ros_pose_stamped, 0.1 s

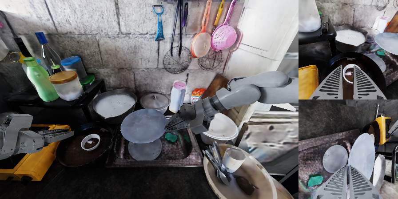R 447 -64 175, 21 64 -74, 20 72 67, 3. L 418 400 177, 72 -38 -59, -42 -91 7, 30. Base. Camera 50 26 625, 81 -1 -58, -1 -100 0
right_pose: {position: {x: 0.4471, y: -0.0635, z: 0.1750}, orientation: {x: 0.133, y: 0.924, z: 0.352, w: 0.060}}
right_gripper: {position: 0.0034}
left_pose: {position: {x: 0.4182, y: 0.3998, z: 0.1766}, orientation: {x: 0.873, y: -0.175, z: 0.436, w: 0.128}}
left_gripper: {position: 0.0304}
base: {forward: 0.0000, left: 0.0000, turn_left: 0.000}

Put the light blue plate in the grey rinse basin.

right_pose: {position: {x: 0.4717, y: -0.0367, z: 0.2141}, orientation: {x: 0.167, y: 0.915, z: 0.359, w: 0.077}}
right_gripper: {position: 0.0000}
left_pose: {position: {x: 0.4183, y: 0.3999, z: 0.1765}, orientation: {x: 0.873, y: -0.174, z: 0.436, w: 0.128}}
left_gripper: {position: 0.0338}
base: {forward: 0.0000, left: 0.0000, turn_left: -0.001}
